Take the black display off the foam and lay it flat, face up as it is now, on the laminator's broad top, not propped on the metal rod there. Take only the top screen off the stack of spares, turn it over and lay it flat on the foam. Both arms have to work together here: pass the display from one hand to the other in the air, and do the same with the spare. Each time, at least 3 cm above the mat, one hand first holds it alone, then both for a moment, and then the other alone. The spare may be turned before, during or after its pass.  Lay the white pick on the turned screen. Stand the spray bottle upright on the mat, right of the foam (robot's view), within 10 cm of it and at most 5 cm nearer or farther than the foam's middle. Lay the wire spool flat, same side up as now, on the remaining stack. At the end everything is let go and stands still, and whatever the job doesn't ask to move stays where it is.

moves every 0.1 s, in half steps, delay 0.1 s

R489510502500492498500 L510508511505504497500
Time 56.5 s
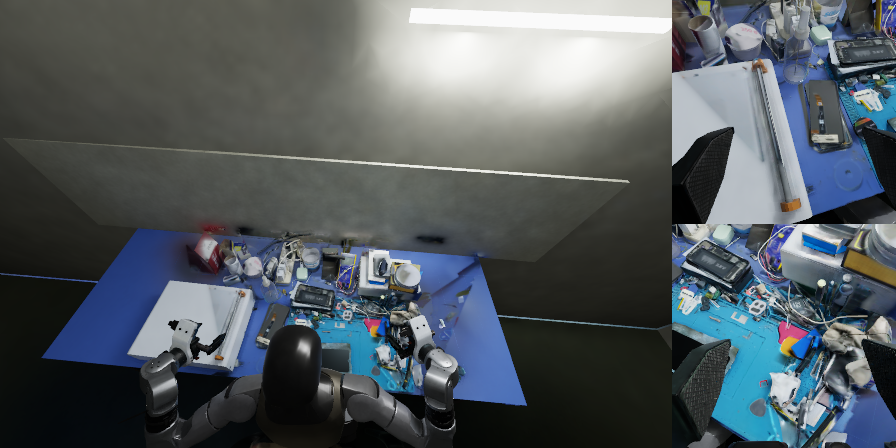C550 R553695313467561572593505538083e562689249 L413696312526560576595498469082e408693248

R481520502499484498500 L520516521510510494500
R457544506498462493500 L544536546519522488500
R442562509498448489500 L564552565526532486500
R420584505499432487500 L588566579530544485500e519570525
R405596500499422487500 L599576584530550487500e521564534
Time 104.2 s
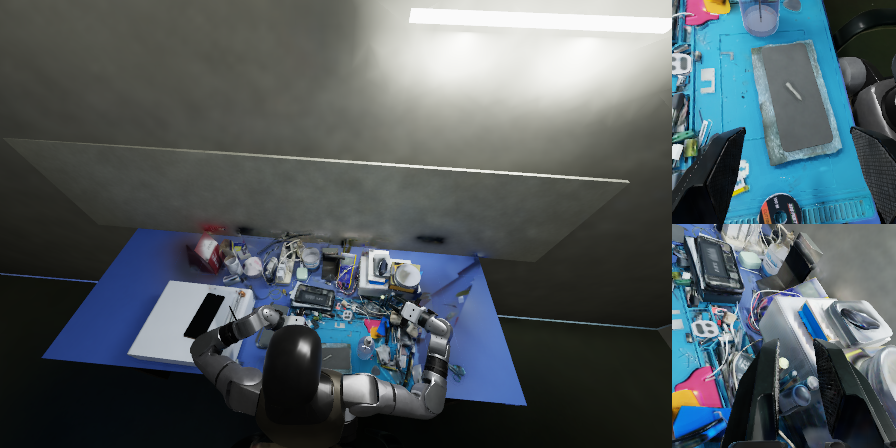C550 R552707340431530566549453573020e564698269 L477729312562577484481495402067e412696297

L407604529524506555500
L418592525521506548500
L441566521515502532500
L459546515511500521500
L475524510505500512500
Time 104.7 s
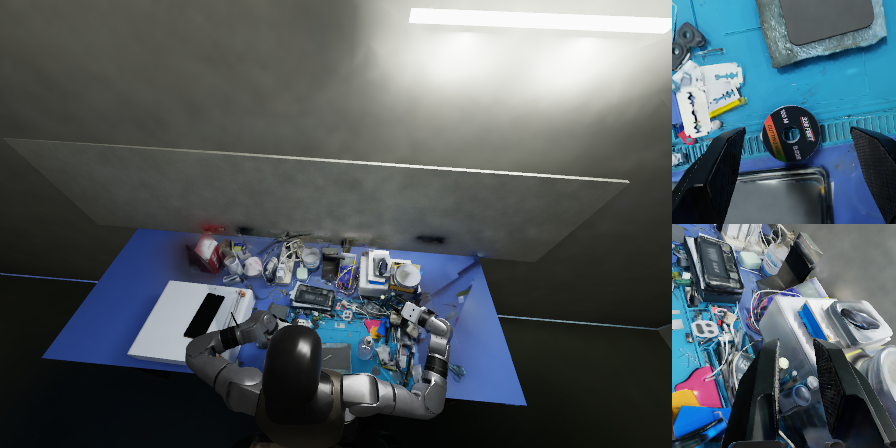C550 R552707340431530566549453573020e564698269 L463746315536593492477501403067e410694295

L484514508504498507500
L488508507503498505500
L488504507
L488504505
L490504506
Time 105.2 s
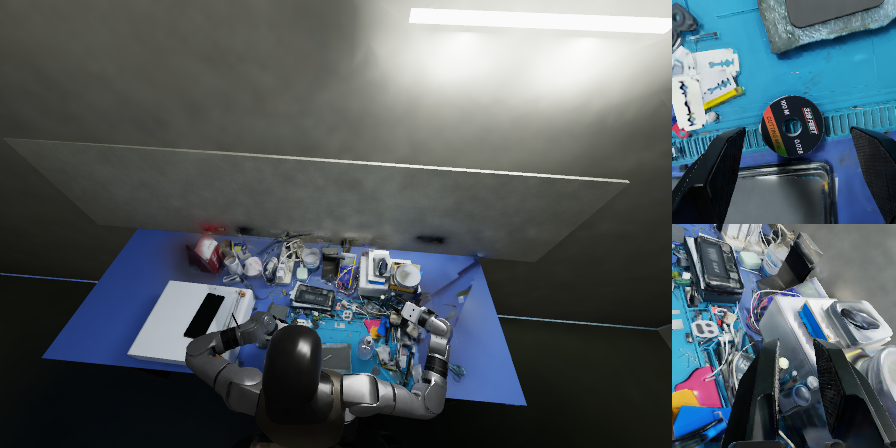C550 R552707340431530566549453573020e564698269 L462747315535594493476502403067e410695294

L493504504
L493504502
L496502501
hold
hold
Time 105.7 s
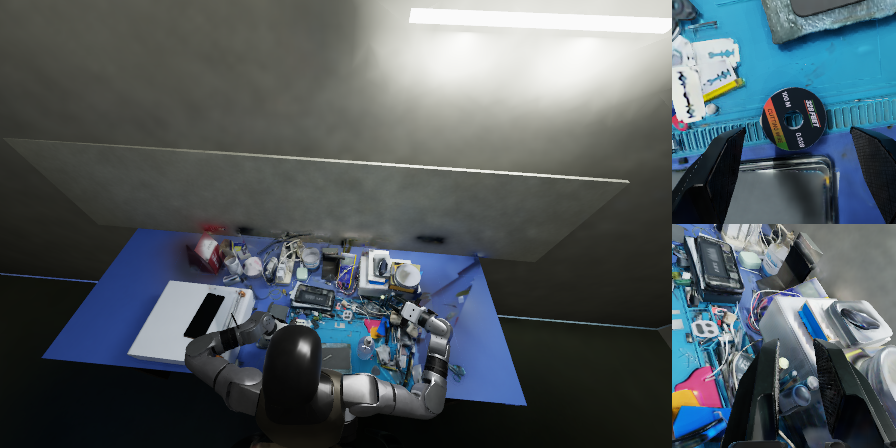C550 R552707340431530566549453573020e564698269 L461748316533594494477502403067e410695294

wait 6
L504512501
L508522502
L510530502
L506532501
L502526500
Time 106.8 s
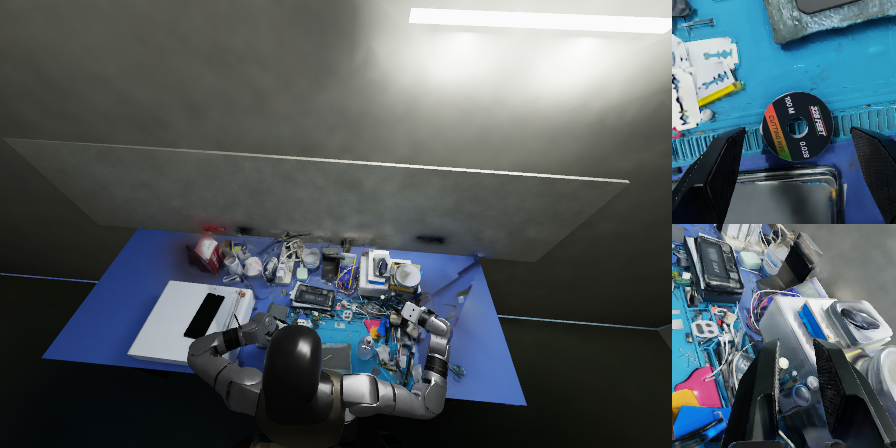C550 R552707340431530566549453573020e564698269 L462752316533594494477502403067e411697295

L502518500
L502510500
L504506501
hold
hold
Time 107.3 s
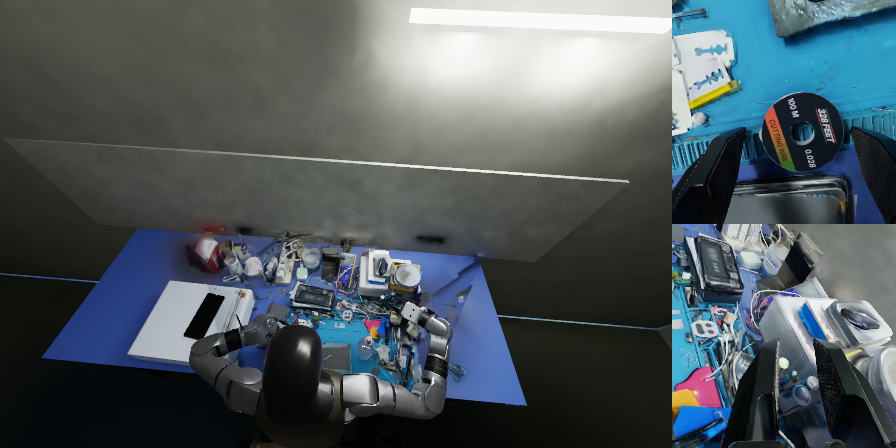C550 R552707340431530566549453573020e564698269 L462754317533594495477503403067e411698295

hold
hold
L501502496498500500472
L500502498498500500472
L501502496498500501483
L500502498498500501490
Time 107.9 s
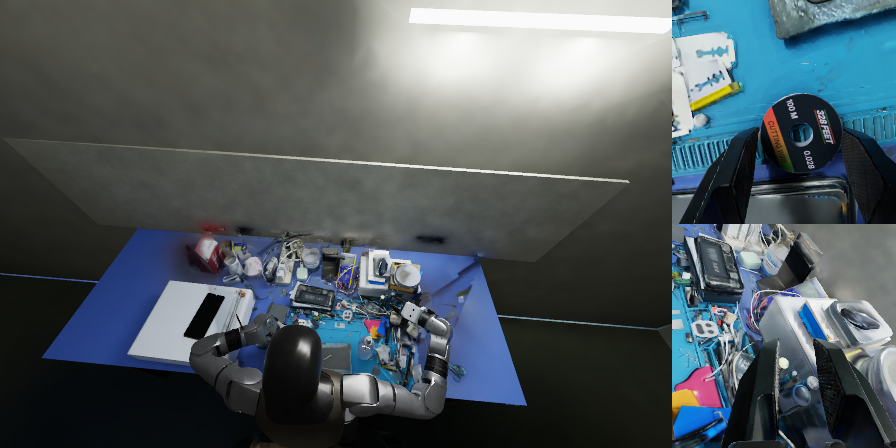C550 R552707340431530566549453573020e564698269 L462754317534594494477503403049e412698295

L500502498498500501490
L500502498498500500490
L499502496
L499502496
L499502496
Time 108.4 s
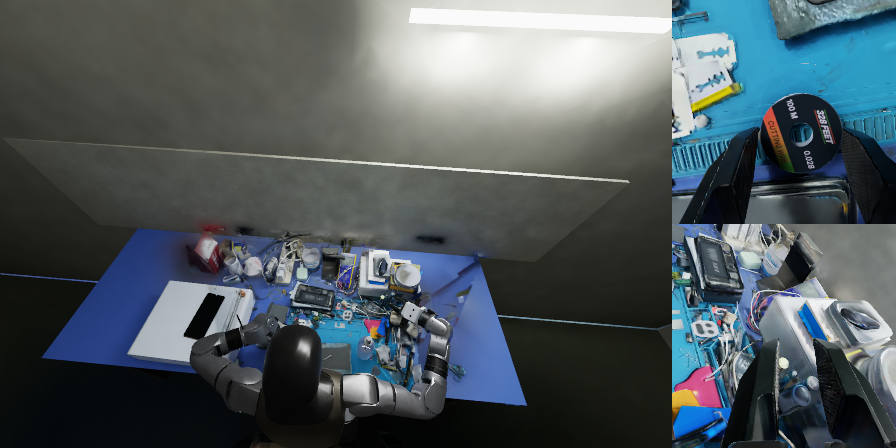C550 R552707340431530566549453573020e564698269 L462754317534594494476503403049e412698295

L499502496
L499502496
L499502496
L499502496
L499502496
L499502496
L499498496
L499492498
L498480500
L500470502
L489464520
